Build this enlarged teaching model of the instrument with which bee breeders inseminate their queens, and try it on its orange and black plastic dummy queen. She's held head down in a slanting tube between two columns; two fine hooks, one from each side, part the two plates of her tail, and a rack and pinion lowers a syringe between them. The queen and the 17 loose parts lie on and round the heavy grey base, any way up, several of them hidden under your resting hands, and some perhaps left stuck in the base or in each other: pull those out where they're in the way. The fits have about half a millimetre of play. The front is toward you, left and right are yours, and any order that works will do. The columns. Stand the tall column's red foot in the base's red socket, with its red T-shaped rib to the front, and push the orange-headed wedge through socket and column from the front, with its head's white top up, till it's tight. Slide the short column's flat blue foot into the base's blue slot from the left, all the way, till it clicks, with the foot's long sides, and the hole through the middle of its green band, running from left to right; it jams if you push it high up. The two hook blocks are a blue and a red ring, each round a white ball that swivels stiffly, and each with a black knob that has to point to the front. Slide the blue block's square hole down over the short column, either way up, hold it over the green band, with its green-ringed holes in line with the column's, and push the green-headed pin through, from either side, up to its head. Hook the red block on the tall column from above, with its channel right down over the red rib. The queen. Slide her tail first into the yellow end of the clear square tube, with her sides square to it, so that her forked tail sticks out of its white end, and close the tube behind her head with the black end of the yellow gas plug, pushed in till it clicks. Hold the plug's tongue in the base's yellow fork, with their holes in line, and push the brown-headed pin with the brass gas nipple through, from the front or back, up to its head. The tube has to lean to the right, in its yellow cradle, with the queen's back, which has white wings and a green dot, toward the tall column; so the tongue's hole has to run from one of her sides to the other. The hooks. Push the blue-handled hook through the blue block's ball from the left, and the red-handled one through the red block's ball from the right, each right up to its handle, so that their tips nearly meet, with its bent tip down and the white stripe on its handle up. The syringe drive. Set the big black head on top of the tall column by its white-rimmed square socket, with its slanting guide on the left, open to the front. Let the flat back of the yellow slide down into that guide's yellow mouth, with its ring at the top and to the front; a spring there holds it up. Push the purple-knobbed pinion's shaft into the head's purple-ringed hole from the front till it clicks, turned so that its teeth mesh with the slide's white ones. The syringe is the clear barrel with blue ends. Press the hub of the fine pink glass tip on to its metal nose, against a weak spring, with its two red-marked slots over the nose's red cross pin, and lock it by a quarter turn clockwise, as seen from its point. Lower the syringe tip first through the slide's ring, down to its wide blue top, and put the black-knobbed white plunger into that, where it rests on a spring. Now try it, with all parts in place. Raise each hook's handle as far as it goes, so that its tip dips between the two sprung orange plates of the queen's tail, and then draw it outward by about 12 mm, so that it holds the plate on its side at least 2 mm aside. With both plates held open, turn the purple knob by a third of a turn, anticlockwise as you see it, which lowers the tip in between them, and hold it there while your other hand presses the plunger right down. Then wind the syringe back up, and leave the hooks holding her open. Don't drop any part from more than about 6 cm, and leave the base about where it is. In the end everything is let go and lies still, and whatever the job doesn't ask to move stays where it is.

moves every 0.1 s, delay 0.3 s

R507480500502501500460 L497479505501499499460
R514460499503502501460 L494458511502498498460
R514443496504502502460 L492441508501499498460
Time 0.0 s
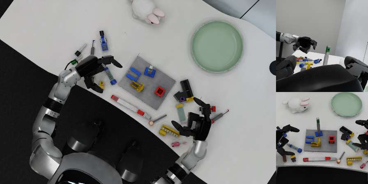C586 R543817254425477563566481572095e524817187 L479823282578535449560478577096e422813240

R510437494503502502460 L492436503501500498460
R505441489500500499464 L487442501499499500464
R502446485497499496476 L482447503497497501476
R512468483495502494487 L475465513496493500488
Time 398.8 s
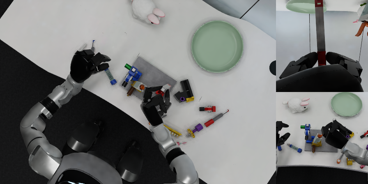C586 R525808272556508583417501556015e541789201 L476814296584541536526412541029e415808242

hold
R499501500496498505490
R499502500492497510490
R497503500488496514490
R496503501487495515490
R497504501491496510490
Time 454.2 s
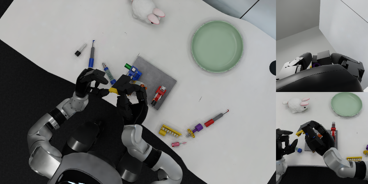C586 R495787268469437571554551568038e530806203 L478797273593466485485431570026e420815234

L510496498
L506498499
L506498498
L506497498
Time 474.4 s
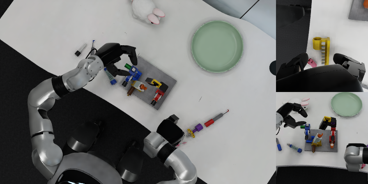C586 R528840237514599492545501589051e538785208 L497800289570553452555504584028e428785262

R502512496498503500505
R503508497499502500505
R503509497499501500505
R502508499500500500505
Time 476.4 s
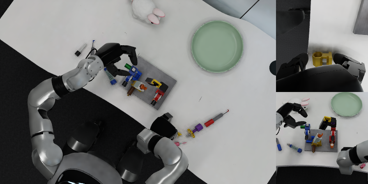C586 R526849236513599489548504587051e531782217 L497800289570553452555504584028e428785262

R500500500500500500465
R500500500500500500465
R500500500500500500465
hold
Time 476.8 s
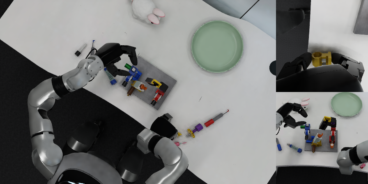C586 R526849236513599489548504587038e531782217 L497800289570553452555504584028e428785262

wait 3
R496495496497501503490
R492491491494501506490
R492476494493501509490
R493465500494500510490
R493445505495500511490
R490434506495499512490
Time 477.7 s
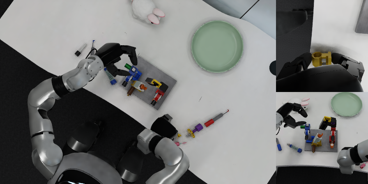C586 R525846235508598484549510587038e532777216 L497800289570553452555504584028e428785262

R479429503497497515490
R469432500499494518490
R456452513506492525490
R447470527513492530490e501493494
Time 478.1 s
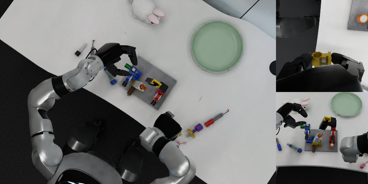C586 R523823237494598480547520586038e534763212 L497800289570553452555504584028e428785262

R445477538518495535490e503505499
R449474542521499537490
R459467541521502537490
R467461540522503537490
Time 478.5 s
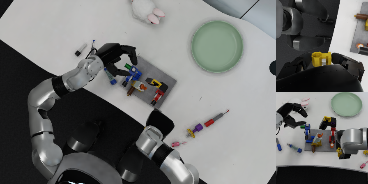C586 R507810243464592488533525591038e536756207 L497800289570553452555504584028e428785262

R480455538522506536490
R488452537522508536490
R503449534522511535490
R513448531522513535490e513524487
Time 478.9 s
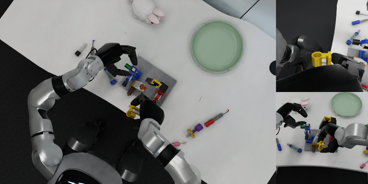C586 R496801255428569509528518594038e539761205 L497800289570553452555504584028e428785262

R527451525521515533490e513526483
R536454522521515531490
R540460515521514525490
R538469509519512521490
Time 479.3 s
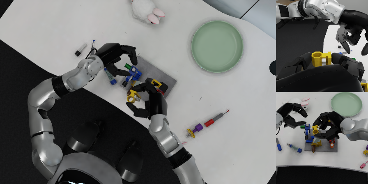C586 R500789266411531533539513591038e543768200 L497800289570553452555504584028e428785262

R535480499520508517490
R533487493522506513490
R520488494518503507490e502519486
R508485498512501502490e500510495
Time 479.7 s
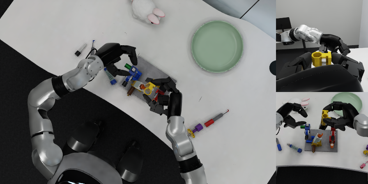C586 R514782269414499551551509586038e546776194 L497800289570553452555504584028e428785262

R504484501507501500490
R503486501505501500490
R502489500504501500490
R501490500504501500490
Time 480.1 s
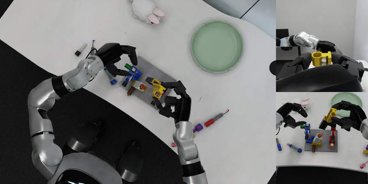C586 R520782267416487553553502585038e547781190 L497800289570553452555504584028e428785262

R501493500
R500496500
hold
hold
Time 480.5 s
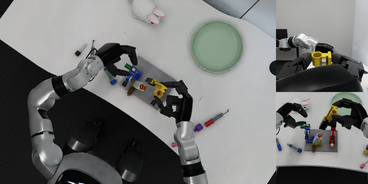C586 R520780268416486553553499585038e547780190 L497800289570553452555504584028e428785262

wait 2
R500501500499498501490
R501503501499497501490
R502504502498496502490
R501505502498496502490
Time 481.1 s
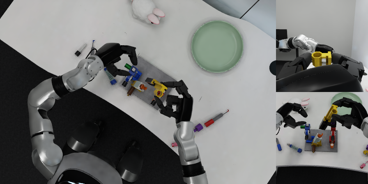C586 R520779268416485553553499585038e547781190 L497800289570553452555504584028e428785262

R500506501498497501490
R498506501
R498507501
R498508502
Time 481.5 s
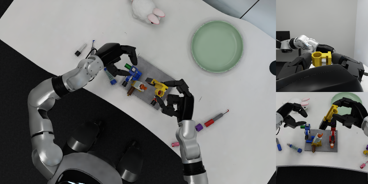C586 R521780268415483550550501587038e546781190 L497800289570553452555504584028e428785262

R499508502
R498508501
R499506501
R499504501
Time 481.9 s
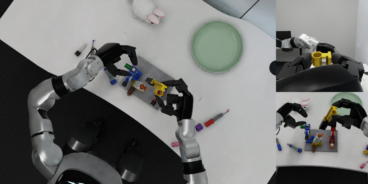C586 R520782269414484549549501587038e546782191 L497800289570553452555504584028e428785262

R500502500
hold
hold
hold
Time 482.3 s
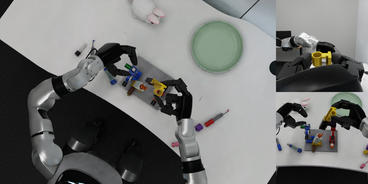C586 R520783269414484549549501587038e546783191 L497800289570553452555504584028e428785262

hold
R499503501499499500490
R499504501
R499505501
R498505501
R498507501
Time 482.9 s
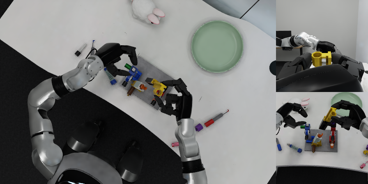C586 R520784269414484549549502587038e546783191 L497800289570553452555504584028e428785262

R498508502
R498507501
R499507501
R499507501
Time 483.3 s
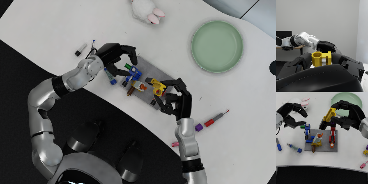C586 R519784269414483548548500588038e546783192 L497800289570553452555504584028e428785262

R499507501
R498507500
R499507500497500500490
R499507500497500500490
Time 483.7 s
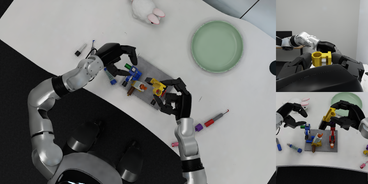C586 R519784269414483547548500588038e546784192 L497800289570553452555504584028e428785262

R499507500497500500490
R499506500497500500490
R499507500497500500490
R499507500497500500490
R499507500497500500490
R499506500497500500490
R500504499498501500490
R500501498500501499490
R501498496501501499490
R502492496504500499490
R501488497505500500490
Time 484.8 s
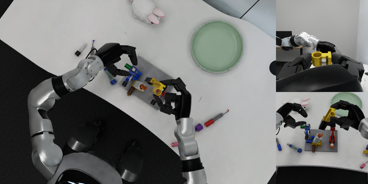C586 R519786269414484549549502587038e546784192 L497800289570553452555504584028e428785262

R501488499505500500490
R501489499505500500490
R501489499505500500490
R501488499505500500490
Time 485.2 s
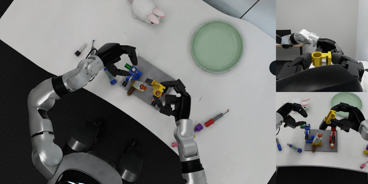C586 R519787268414485549549502587038e546784191 L497800289570553452555504584028e428785262

R501488499504500500490
R501491500504500500490
R500493500
R501495501
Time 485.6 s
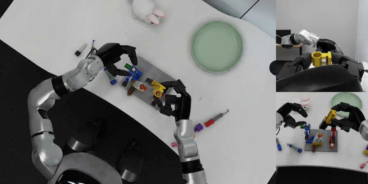C586 R519786268414484549550500587038e546784191 L497800289570553452555504584028e428785262

R500499500
hold
hold
R499502500
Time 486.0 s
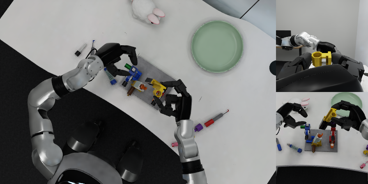C586 R520784268414483549550498587038e546784191 L497800289570553452555504584028e428785262

R499503501
R499505501
R499506501
R499507501
R498509501
R499508501
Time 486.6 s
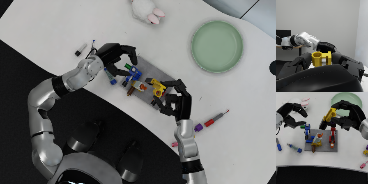C586 R519784268414483548550497587038e546784191 L497800289570553452555504584028e428785262

R500508500
R500508500
R500507500
R500507500
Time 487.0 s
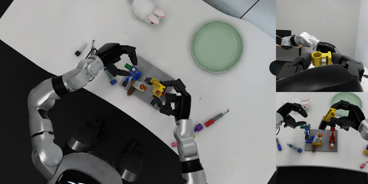C586 R519784268414482548549496587038e546784191 L497800289570553452555504584028e428785262

R500507500
R500507500
R500507500
R500506500
R500506500
R500505500
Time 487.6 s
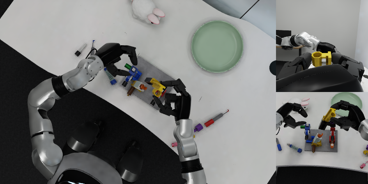C586 R519784268414481548549496587038e546785191 L497800289570553452555504584028e428785262

R500505500
R500504500
R500504500
R499504500
R499504500
R499504500
R500504500
R500504500
R500504500
R500504500
R500503500
R500502499497499499490
R501500499496499499490
R502498499496499499490
R503497500496499500490
R504495500497499500490
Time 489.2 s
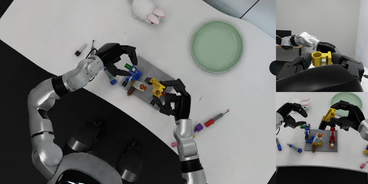C586 R519784269414483548549496587038e546784191 L497800289570553452555504584028e428785262

R504494500497500499490
R503494499
R502487500503500501490
R501488500504500501490
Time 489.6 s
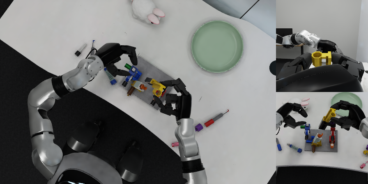C586 R520786268413488548548502588038e546783191 L497800289570553452555504584028e428785262

R501488500504500501490
R501488500504500501490
R501488500504500501490
R501488500504500501490
R500489500504500501490
R500490500504500500490
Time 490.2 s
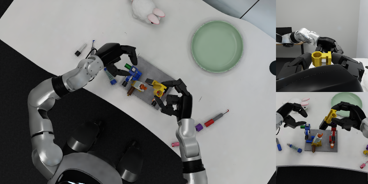C586 R520786268413489548548503587038e546782191 L497800289570553452555504584028e428785262

R500491500504500500490
R499491501503500500490
R499492501503500500490
R500493501
R500504500
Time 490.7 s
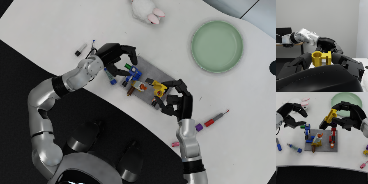C586 R520786268413489549549503587038e546782191 L497800289570553452555504584028e428785262

R501512500495500500490
R501511500496500500490
R501509500497500500490
R500505500
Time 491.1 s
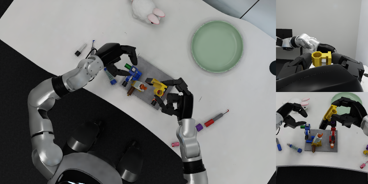C586 R520781268413485547548498588038e546781191 L497800289570553452555504584028e428785262

R499503500
hold
hold
hold
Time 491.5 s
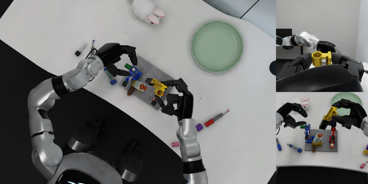C586 R520783268413487548548500588038e546782191 L497800289570553452555504584028e428785262

R499501500
R499503501
R499505501
R499506501
R499504501
R499504501
